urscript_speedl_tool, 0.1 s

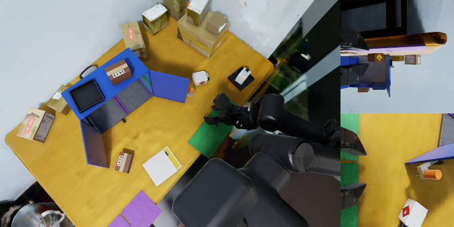R 195 991 318, -40 86 31, 62 0 79, 61. L -81 1001 -247, -56 1 83, 2 -100 2, 28. Camera 1028, 0 95 31, 100 0 0

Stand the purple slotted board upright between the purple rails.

speedl(in_tool([-0.021, -0.006, -0.060, 0.00, 0.00, 0.00]), a=5) # right
rq_move(112) # right
speedl(in_tool([0.000, 0.005, 0.009, 0.00, -0.01, 0.05]), a=5) # left
rq_move(191) # left
